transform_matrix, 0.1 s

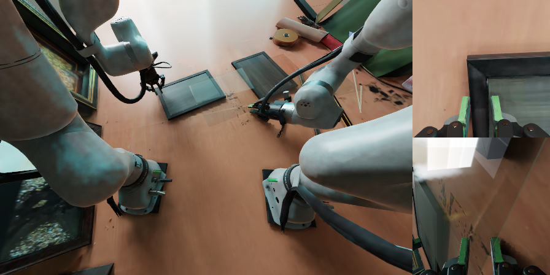R 382 -191 25, 53 64 -56, -34 -44 -83, 28. L 476 350 29, 0 -2 -100, 49 -87 1, 27. Camera -61 6 600, 41 6 -91, 7 -100 -3
right matrix: 0.776 -0.345 0.528 0.382 -0.631 -0.441 0.639 -0.191 0.013 -0.829 -0.559 0.025; gripper: 0.028
left matrix: 0.874 0.485 -0.001 0.476 0.485 -0.874 -0.017 0.350 -0.009 0.014 -1.000 0.029; gripper: 0.027

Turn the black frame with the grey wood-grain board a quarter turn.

right matrix: 0.783 -0.360 0.508 0.383 -0.623 -0.446 0.643 -0.183 -0.005 -0.819 -0.573 0.025; gripper: 0.025
left matrix: 0.877 0.481 -0.003 0.482 0.481 -0.877 -0.002 0.355 -0.003 0.001 -1.000 0.022; gripper: 0.025
